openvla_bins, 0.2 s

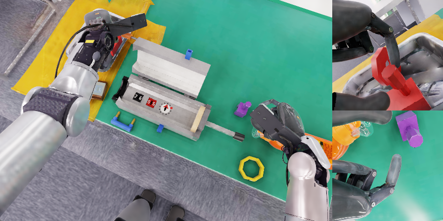R 295 8 678, -51 -14 85, 53 -83 18, 42, tips 45 120 113, 52 133 149, 32 95 72, 10 104 72, -13 111 70. L -198 -290 786, -7 14 99, 41 91 -10, 33, tips 41 -126 106, 44 -131 149, 18 -97 70, -3 -104 71, -18 -108 68. Camera 759, 0 -28 -96

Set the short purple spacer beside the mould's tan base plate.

122 117 143 128 126 121 102 128 128 128 128 128 128 128 128 128 128 128 128 128 128 128 128 127 116 128 128 128 100 128 128 128 128 128 128 128 128 128 128 128 128 128 128 128
